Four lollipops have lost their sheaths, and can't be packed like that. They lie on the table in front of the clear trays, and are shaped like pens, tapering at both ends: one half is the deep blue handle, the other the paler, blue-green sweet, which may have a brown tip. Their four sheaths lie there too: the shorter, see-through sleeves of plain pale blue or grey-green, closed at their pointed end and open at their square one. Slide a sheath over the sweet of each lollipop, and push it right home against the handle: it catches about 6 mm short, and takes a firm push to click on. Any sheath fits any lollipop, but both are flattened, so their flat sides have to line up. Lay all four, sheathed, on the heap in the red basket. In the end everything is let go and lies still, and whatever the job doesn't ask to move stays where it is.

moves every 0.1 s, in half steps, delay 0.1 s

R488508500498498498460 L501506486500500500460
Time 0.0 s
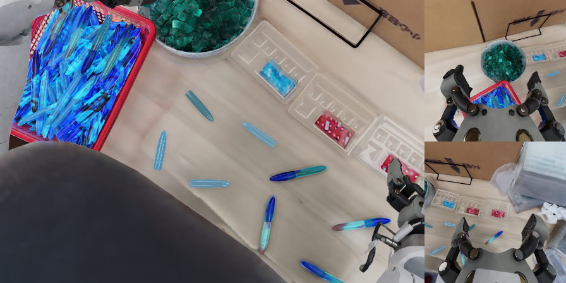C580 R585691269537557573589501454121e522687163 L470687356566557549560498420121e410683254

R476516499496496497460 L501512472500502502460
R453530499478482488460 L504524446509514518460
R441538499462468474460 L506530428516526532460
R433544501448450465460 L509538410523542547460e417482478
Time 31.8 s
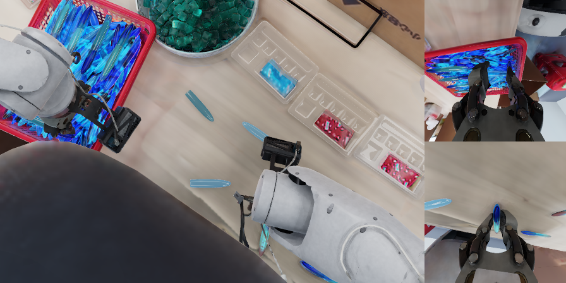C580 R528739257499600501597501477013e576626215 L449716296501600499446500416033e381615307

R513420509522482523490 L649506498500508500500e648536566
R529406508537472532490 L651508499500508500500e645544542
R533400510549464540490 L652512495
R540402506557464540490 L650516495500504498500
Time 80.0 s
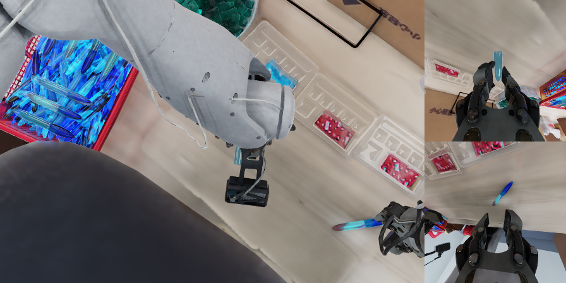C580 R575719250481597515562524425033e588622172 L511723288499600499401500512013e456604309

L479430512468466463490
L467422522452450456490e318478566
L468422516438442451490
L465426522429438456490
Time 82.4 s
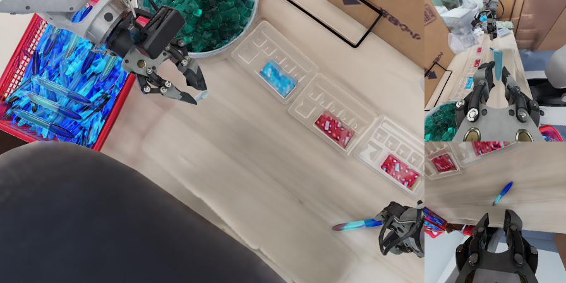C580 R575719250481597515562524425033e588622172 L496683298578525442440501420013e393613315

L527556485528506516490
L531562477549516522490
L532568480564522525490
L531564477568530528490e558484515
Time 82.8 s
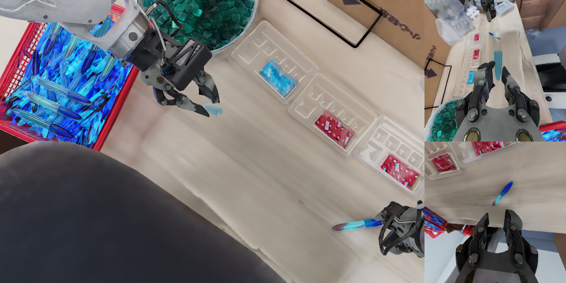C580 R575719250481597515562524425033e588622172 L502697295568554450433517428013e402611318

L527564477570536530490e577486515
L531558477565542531490
L529558479563548535490
L528564483558552538490
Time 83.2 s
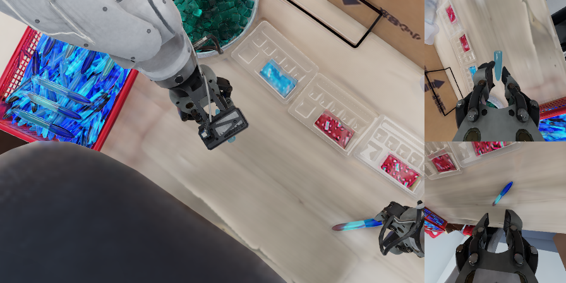C580 R575719250481597515562524425033e588622172 L506711291538588470411525461013e421608319

L525568485555554541490
L525580487547554542490e664528454
L525586485539554540490e655546435
L523592486522536523490
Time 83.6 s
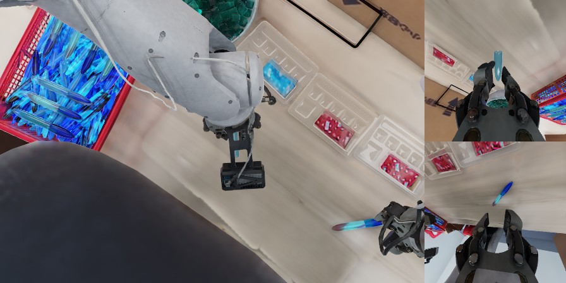C580 R575719250481597515562524425033e588622172 L510726289503600495400503503013e449611313

L519590487507520505490
L503572496502506502490
L497552495e527526479
L501526496e519508485
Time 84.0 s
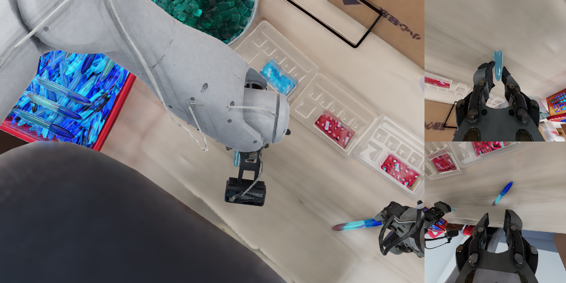C580 R575719250481597515562524425033e588622172 L513740287500600498401501511013e461619307

L498510502
hold
hold
hold
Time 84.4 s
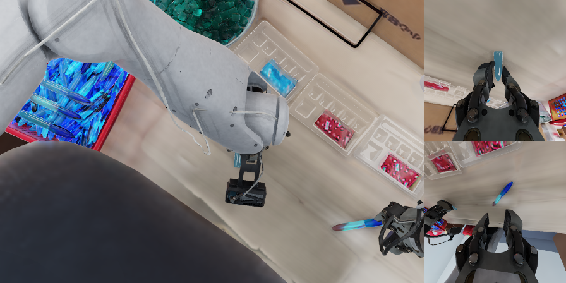C580 R575719250481597515562524425033e588622172 L513741288500600499401500512013e462620305

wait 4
L500500500500500500522
L500500500500500500522
L500500500500500500518
hold
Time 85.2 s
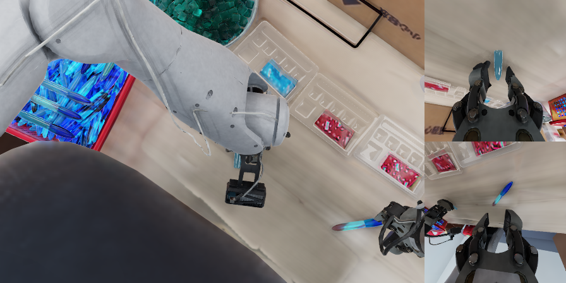C580 R575719250481597515562524425033e588622172 L513741288500600499401500512033e463620305

hold
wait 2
L500488500
L500476500
L502456502
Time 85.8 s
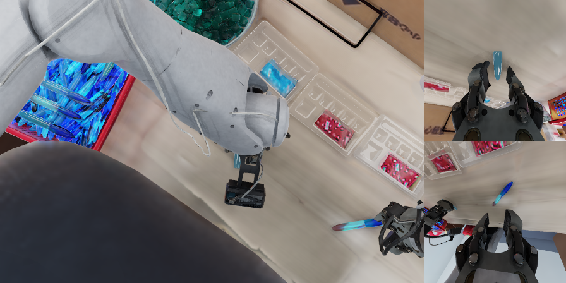C580 R575719250481597515562524425033e588622172 L512740287499600498401499512034e462618305

L504442503
L506458503e504454499
L504480503e512466492
L497496504
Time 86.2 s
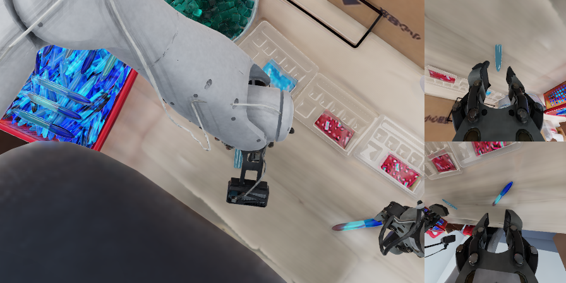C580 R575719250481597515562524425033e588622172 L513732288500600498401500512034e462612306

hold
hold
hold
L502514500
L502528502
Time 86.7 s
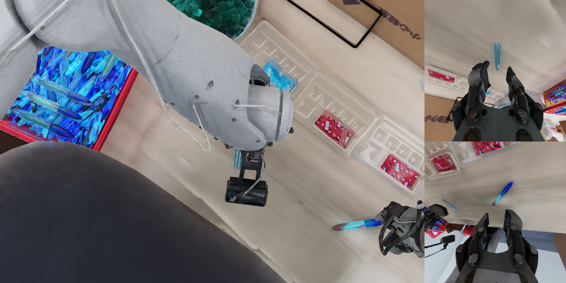C580 R575719250481597515562524425033e588622172 L513733288500600498401500512034e463612305

L498540502500498500500
L498540502
L498532500
L498524500
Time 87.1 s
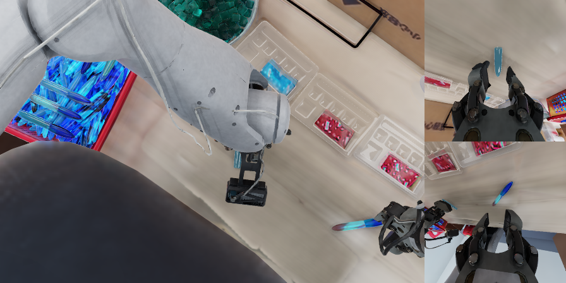C580 R575719250481597515562524425033e588622172 L513740288500600498401500511034e464616304

L500516500e512504490
L500510502e512498490
L499504504
L501500504
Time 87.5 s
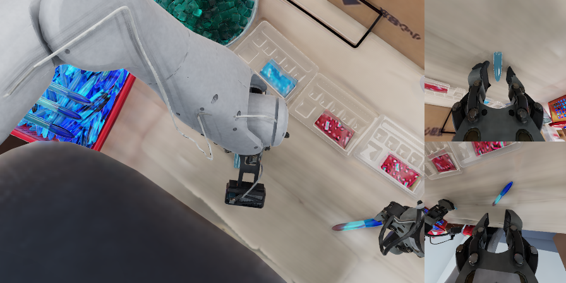C580 R575719250481597515562524425033e588622172 L512742288500600498401500511034e466617303

hold
hold
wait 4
R504510501496506497500 L500500502500500500466
R508518502494512497500 L500500502500500500466
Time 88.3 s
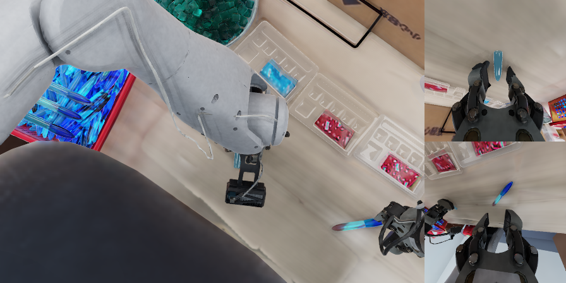C580 R575719250482597515561523424033e588623173 L513742288500600498401500511021e466617303

R510532502487534493500 L500500500500500500479
R512540500480552488500 L500500500500500500488
R508544502478558488500 L500486500500500500488
R506544503482558486500 L500472500500500500488
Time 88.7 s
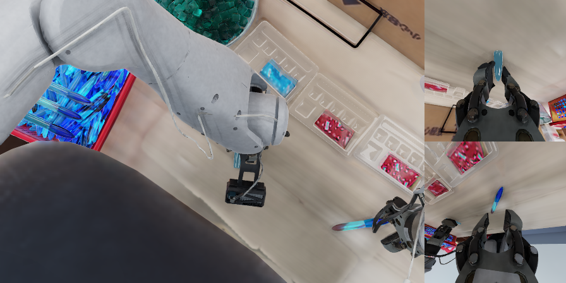C580 R577726251492599508534510407033e587626178 L513741288500600498401500511013e465615303

R512536500485542485500 L500442500
R515528499488530488500e495490548 L500418500
R506514499493512493500 L504428503
R506502501 L504450503
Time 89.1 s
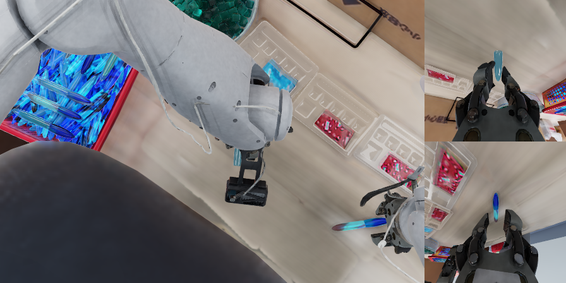C580 R578732250501600501513501401033e587625186 L513729288500600498401500511013e464608305

L500478500e501474496
Re500486508 L500492498e505486495
Re500486508
hold
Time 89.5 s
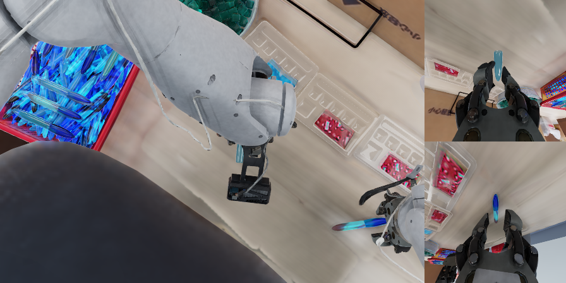C580 R578732250501600501513500401033e587624188 L513726288500600498401500511013e463604304

hold
hold
hold
hold
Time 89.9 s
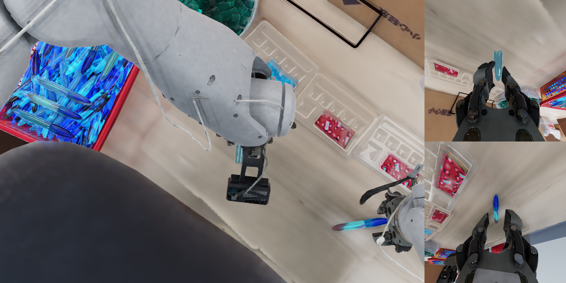C580 R578732250501600501513500401033e587623188 L513726288500600498401500511013e463603304

hold
hold
R498516502
R495532503
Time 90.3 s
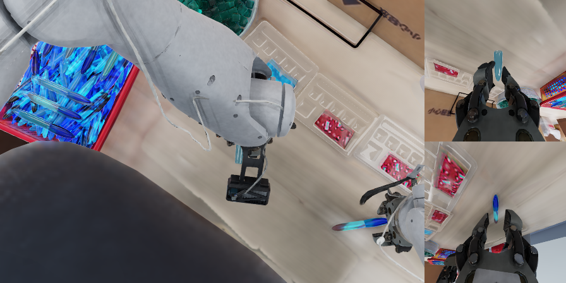C580 R579732251501600501513501401033e587624189 L513726288500600498401500511013e463603304

R494542499
R496542497e493500533
R498534498e493490533
R502524498
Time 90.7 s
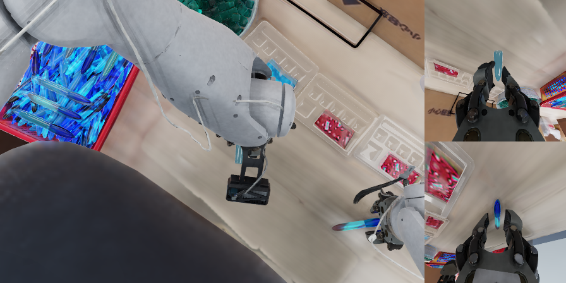C580 R578740251501600501513501401033e586625193 L513726288500600498401500511013e463603304

R502512502
R498508498
R499506496e497486514
R498504498e497486514
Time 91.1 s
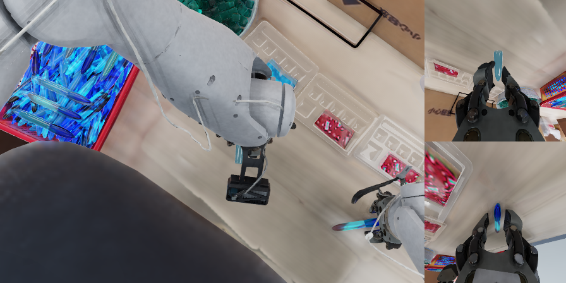C580 R577742251501600501513501401033e585625196 L513726288500600498401500511013e463603304

hold
hold
hold
hold
R502500498502500500467
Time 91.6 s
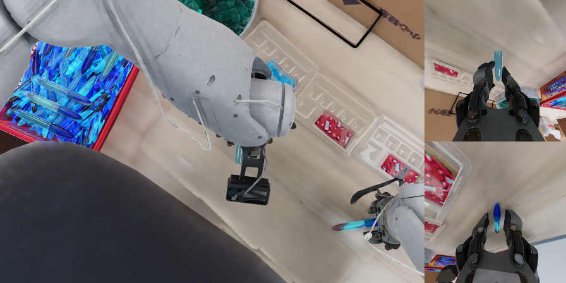C580 R578742251501600501513501401033e585623197 L513726288500600498401500511013e463603304

R500500500502500500467
R500500498500500502479
R498500500500500502488
R502500500500500500488
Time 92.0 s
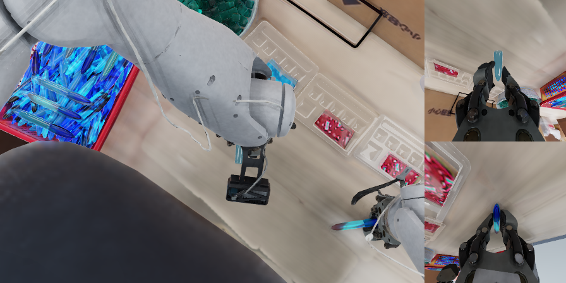C580 R578742251500600501513501401013e585623197 L513726288500600498401500511013e463603304

R500500500500500500488
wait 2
R498480500
R498462502
R493426507502492500490 L500492502
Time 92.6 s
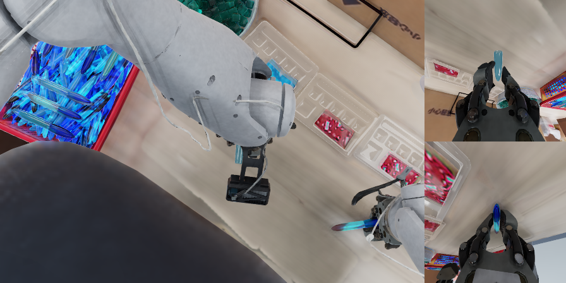C580 R577739251500600500513500401013e585620195 L513726288500600498401500511013e463603305

R486400509502484500490e505424487 L498484502
R476384518520462514490e506412456 L495472503495494493490e482468507
R470382521535444529490 L493464503489490486490e461464521
R470390517546442534490 L488460508480482478490
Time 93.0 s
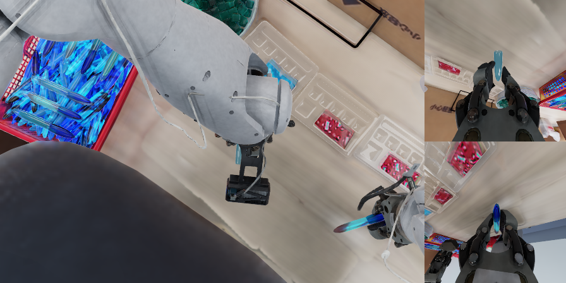C580 R572718254487598512538516409013e586609187 L512721287505600495400505508013e458600307

R471400515555442533490 L488460508473474470490
R467410514561444530490 L487458506466468467490
R469416514568446528490 L487458502458464465490
R465420514573452524490e498546418 L487460504454464466490e366532541
